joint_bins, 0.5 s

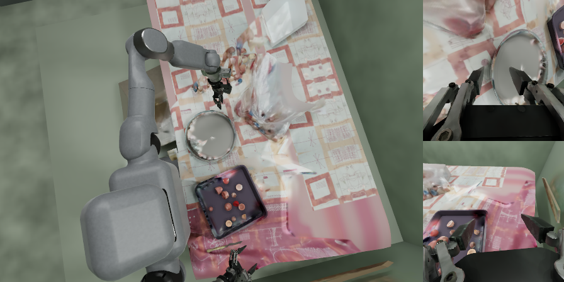R joints -131 59 71 136 38 -20 -17, 302 -330 254, 78 23 -58, 30 -95 2, 88. L joints -52 -16 130 -80 -81 21 43, 357 442 117, 11 -47 -87, -42 -82 39, 48. Camera 210 59 1336, 4 15 -99, 97 -23 0

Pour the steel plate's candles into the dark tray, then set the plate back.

128 128 128 128 128 128 128 255 128 127 128 128 128 128 128 144
